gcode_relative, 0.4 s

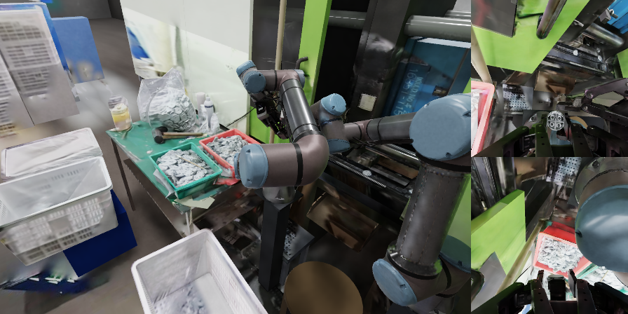R 59 369 285, 7 74 -67, -95 -17 -28, 41. L 54 386 288, 33 -39 -86, 3 -90 42, 29. Camera -730 -274 823, 52 65 -56, 78 -63 0

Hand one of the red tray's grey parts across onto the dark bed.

T1 G91 G1 X-1.3 Y5.8 Z-0.8 A0.0 B0.1 C0.0 S39.8
T2 G91 G1 X0.0 Y0.0 Z0.0 A0.0 B0.0 C0.0 S17.8
